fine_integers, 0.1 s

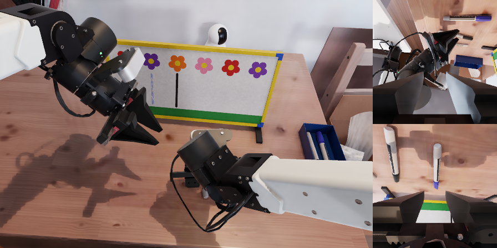R 314 -57 72, 63 7 -77, -12 99 -1, 37. L 288 53 218, -17 -73 -67, 98 -7 -17, 33. Camera 2 -11 586, 65 1 -76, 5 -100 3
31366,-5668,7161,-1480,24456,426,3697,28807,5314,21818,17864,17895,-9601,3308

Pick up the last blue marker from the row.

31422,-5634,6369,-1498,24431,431,3823,28802,5324,21830,17856,17891,-9591,3390
